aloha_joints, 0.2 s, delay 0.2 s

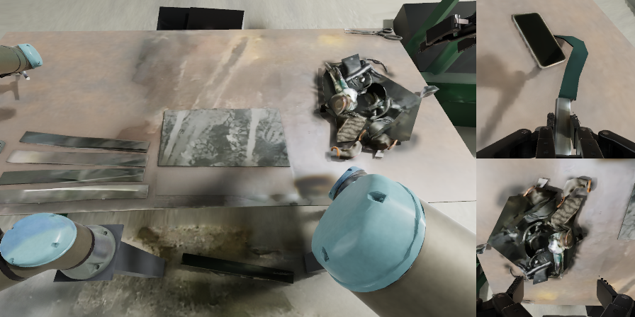R joints 45 -128 112 -96 -71 -41, 370 -497 416, 48 0 -88, -1 100 -1, 87. L joints 114 -45 78 -158 -93 -212, 733 903 91, 54 19 -82, 73 -60 34, 21. Camera -114 0 749, 50 -2 -87, -3 -100 1
[1.995, -0.788, 1.367, -2.751, -1.619, -3.698, 0.24, 0.794, -2.230, 1.947, -1.675, -1.239, -0.715, 1.00]

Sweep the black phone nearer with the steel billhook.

[2.043, -0.806, 1.387, -2.734, -1.683, -3.594, 0.00, 0.794, -2.230, 1.947, -1.675, -1.239, -0.715, 1.00]
